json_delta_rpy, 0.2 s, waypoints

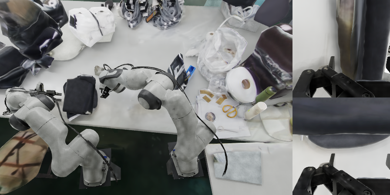R 512 279 80, 1 70 -72, 100 -2 -1, 87. L 513 611 58, 7 -89 -44, 4 -44 90, 88. Camera -182 -46 1159, 49 -3 -87, -9 -100 -2

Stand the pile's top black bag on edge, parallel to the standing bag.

{"right": {"position": {"x": 5.3, "y": 17.3, "z": -12.2}, "rotation": {"roll": 0.3, "pitch": -0.1, "yaw": -0.6}}, "left": {"position": {"x": 0.0, "y": 0.1, "z": 0.0}, "rotation": {"roll": 0.1, "pitch": 0.0, "yaw": 0.0}}}
